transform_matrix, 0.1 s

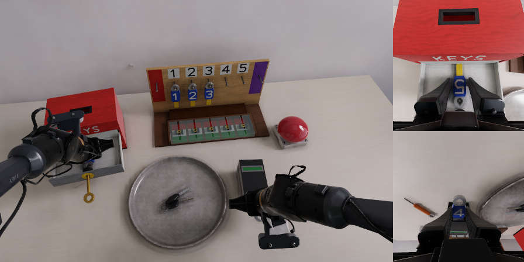R 259 -158 61, 34 -4 -94, 9 100 -1, 27. L 448 271 84, 49 7 -87, 14 -99 0, 40. Camera 14 24 698, 61 -7 -79, -12 -99 0
right matrix: -0.938 0.086 0.336 0.259 0.077 0.996 -0.038 -0.158 -0.338 -0.010 -0.941 0.061; gripper: 0.027
left matrix: 0.860 0.142 0.490 0.448 0.125 -0.990 0.067 0.271 0.495 0.003 -0.869 0.084; gripper: 0.040

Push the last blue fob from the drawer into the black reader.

right matrix: -0.936 0.085 0.343 0.260 0.078 0.996 -0.035 -0.158 -0.344 -0.006 -0.939 0.062; gripper: 0.000
left matrix: 0.860 0.142 0.490 0.448 0.126 -0.990 0.066 0.271 0.494 0.005 -0.869 0.084; gripper: 0.041
